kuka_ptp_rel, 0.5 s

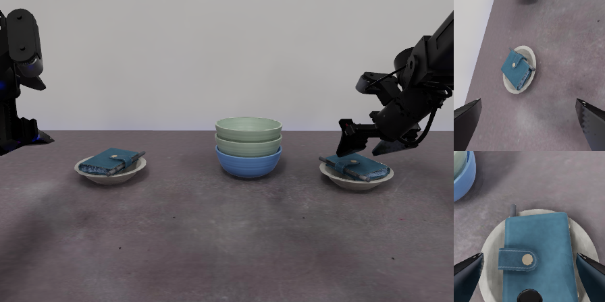R joints -1 121 93 -24 -25 -19, 540 -243 67, 54 41 -74, 48 -87 -13, 88. L joints 4 59 47 -25 21 75, 327 266 194, 76 -30 -58, -65 -29 -70, 87. Camera -319 -10 353, 95 2 -32, 2 -100 0

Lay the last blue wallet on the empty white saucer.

R: PTP_REL {A1 3.38, A2 -22.77, A3 -25.08, A4 11.17, A5 13.02, A6 11.77}
R: GRIP(88.6)
L: GRIP(88.6)
